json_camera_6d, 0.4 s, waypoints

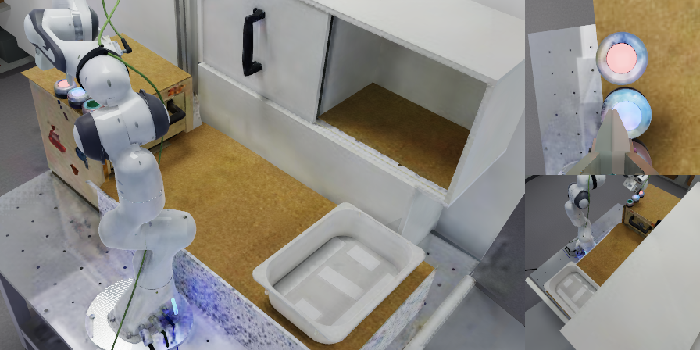R -591 -287 1791, -22 67 71, 72 -38 58, 0. Camera 1294, 5 -76 -65
{"arm": {"position": [-0.591, -0.287, 1.791], "rotation": [-0.652, -0.646, 0.398, 0.725, -0.375, 0.578], "gripper": 0.000}}

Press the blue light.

{"arm": {"position": [-0.572, -0.286, 1.795], "rotation": [-0.650, -0.633, 0.420, 0.742, -0.411, 0.529], "gripper": 0.000}}
